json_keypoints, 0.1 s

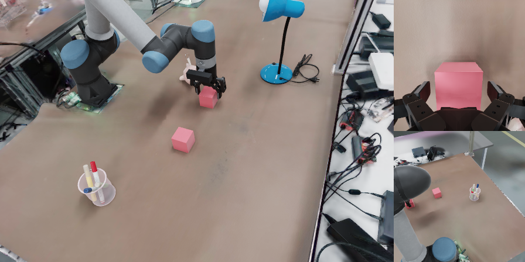R 520 119 45, -1 0 -100, -100 0 1, 85. Camera 882 -603 762, -34 56 -76, 90 42 -11
{"arm": {"points": [520.7, 119.9, 165.4, 572.1, 119.6, 45.0, 467.3, 119.4, 45.9]}}

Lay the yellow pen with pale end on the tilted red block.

{"arm": {"points": [513.5, 107.6, 209.5, 566.5, 108.4, 89.7, 461.5, 109.0, 89.3]}}
